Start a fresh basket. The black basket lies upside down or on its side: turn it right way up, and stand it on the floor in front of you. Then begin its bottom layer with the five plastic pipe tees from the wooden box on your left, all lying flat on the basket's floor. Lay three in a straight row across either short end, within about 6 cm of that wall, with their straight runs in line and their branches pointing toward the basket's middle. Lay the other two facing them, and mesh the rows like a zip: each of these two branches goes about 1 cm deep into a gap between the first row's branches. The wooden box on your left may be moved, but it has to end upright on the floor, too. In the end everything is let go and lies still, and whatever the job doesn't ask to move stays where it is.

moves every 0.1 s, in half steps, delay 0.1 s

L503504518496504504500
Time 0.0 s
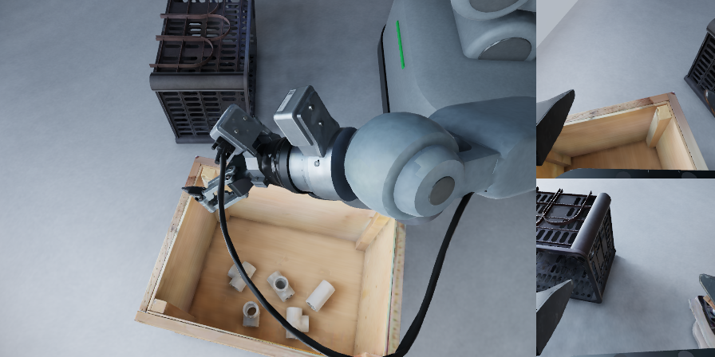C563 R516616508420557484479498598101e666562507 L473614314425556534544503590101e613594317

L506510536494508506500
L509518556492512508500
L509518564490516510500
L511520570488516511500
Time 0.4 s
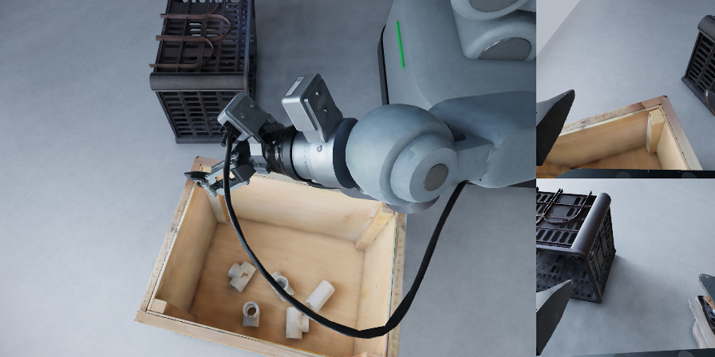C563 R516616508420557484479498598101e666562507 L474616322424553537549510587101e615595320

L511520570488516511500
L511518574490516510500e525496513
L511518572488516509500e525494511
L513520573488516509500
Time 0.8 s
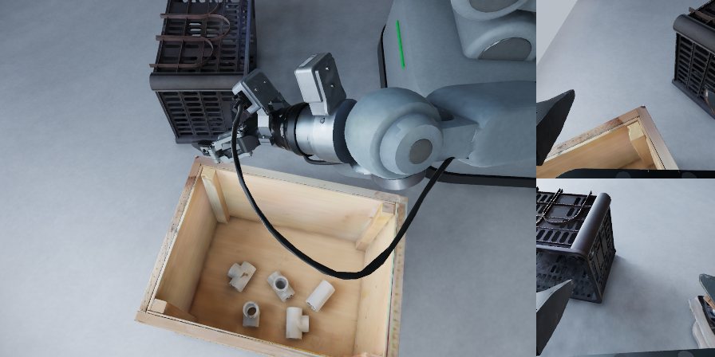C563 R516616508420557484479498598101e666562507 L476619335424551541557521579101e620595324

L512518576490516510500
L513518573490516510495
L513518573490516510495
L513516573488516511493
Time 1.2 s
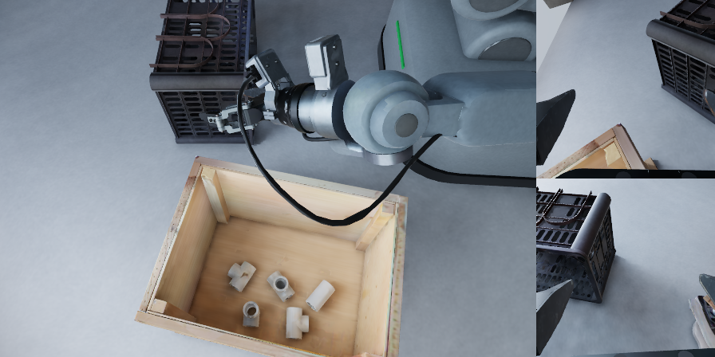C563 R516616508420557484479498598101e666562507 L478622349425548545563532570099e624595327

L513518573488516511500
L513516573490516510495
L513518573490516510500
L513516573490516510495
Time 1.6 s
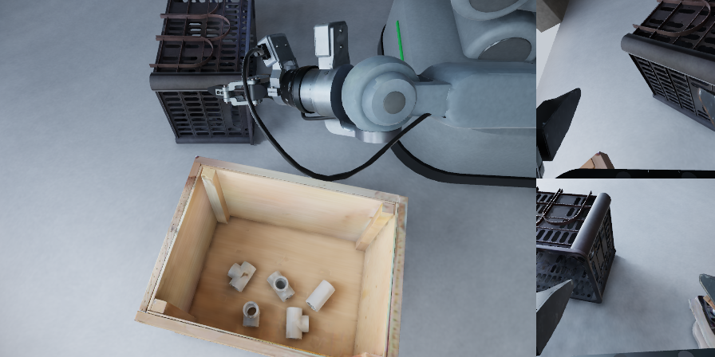C563 R516616508420557484479498598101e666562507 L480626363426546549567543560093e626595329

L516516575490516510500
L516516575490516510495
L516516575490516510500
L515514573490516510495
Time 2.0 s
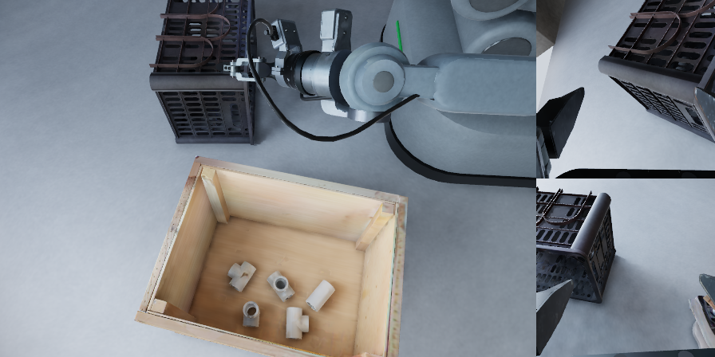C563 R516616508420557484479498598101e666562507 L482629378429545554570553549087e627595330

L513514573492516510500
L511514574493516512495
L511514574491516512500
L513516573490516510495
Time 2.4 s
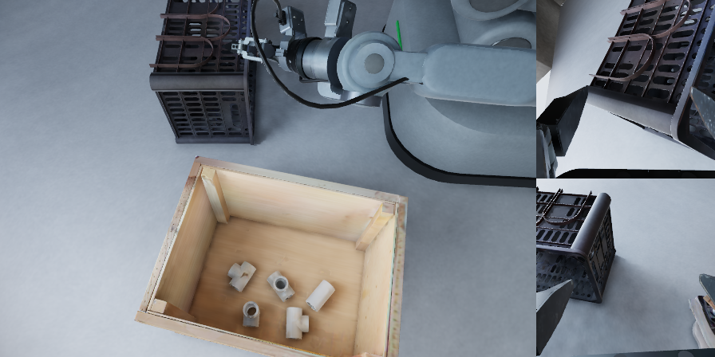C563 R516616508420557484479498598101e666562507 L485632392431543558570562536082e626596331

L513514573491516512500
L513516571491514512500
L513518573490516510500
L511516574493516512500
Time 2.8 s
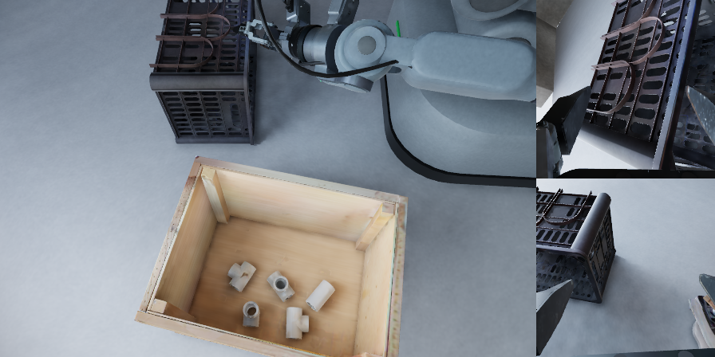C563 R516616508420557484479498598101e666562507 L488635406434542562567570524078e624598332

L511514572491516512500
L513520571490516510500
L509514568492514510500
L506510544496508508500
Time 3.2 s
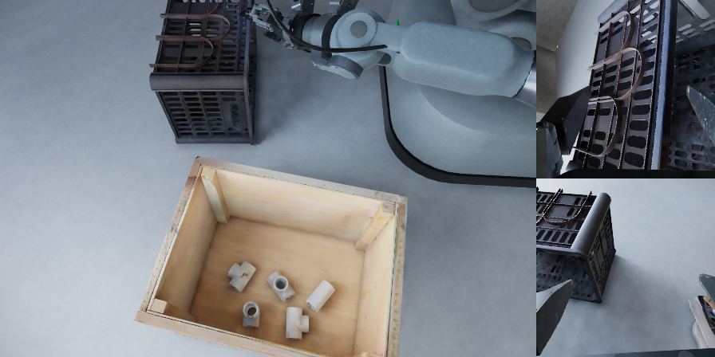C563 R516616508420557484479498598101e666562507 L490639419438541566563577511078e621601334

L504508536496508506500
L504512534494508506500
L502510534496508506500
L501510528496506504500
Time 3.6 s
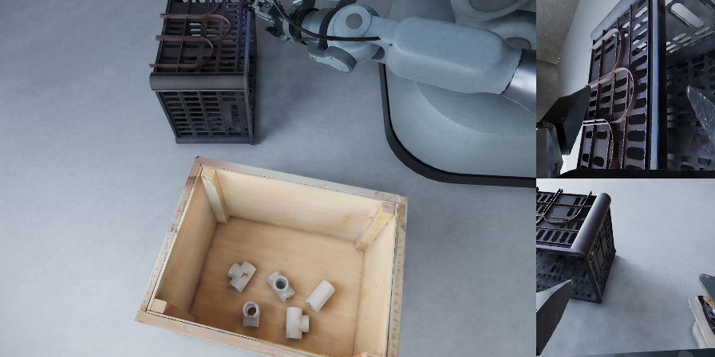C563 R516616508420557484479498598101e666562507 L491641427439541568559580505078e618603336

L499506518
L497504514
L494508510498502502500
L492510510
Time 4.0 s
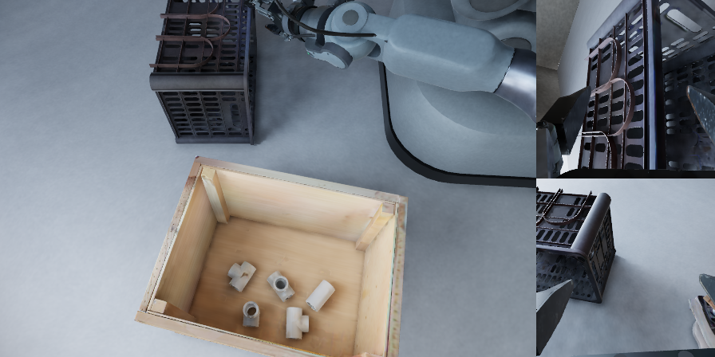C563 R516616508420557484479498598101e666562507 L491642430440541569558581502078e616604337

L493508512498502502500
L493508512500504504500e482504495
L494506510e484502493
L498506502
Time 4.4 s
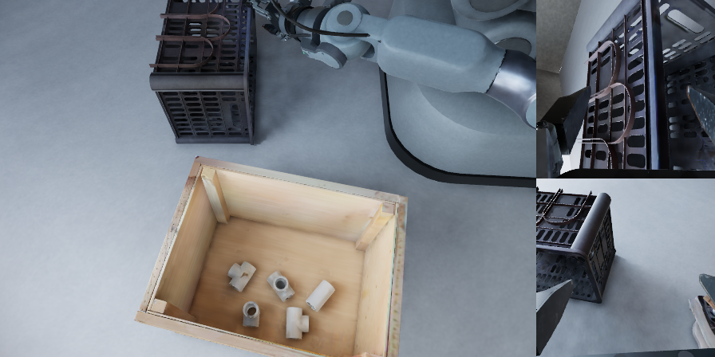C563 R516616508420557484479498598101e666562507 L489644432441540570556583501078e614605337

hold
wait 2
L484508501
L470518501
L458526502
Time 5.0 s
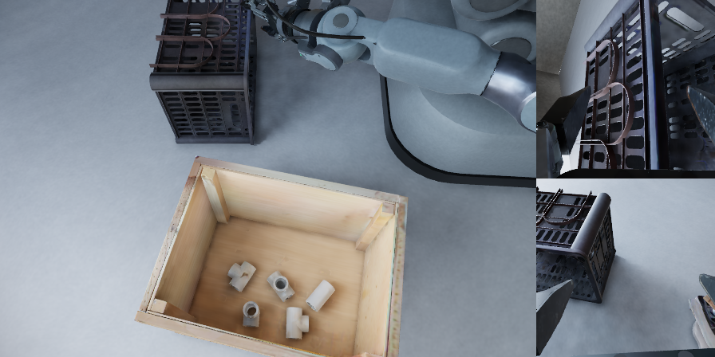C563 R516616508420557484479498598101e666562507 L487645432441540570556583500078e612606337

L454530504
L452524502500500500490
L452518500498500498490
L456500502500500498486e454508498
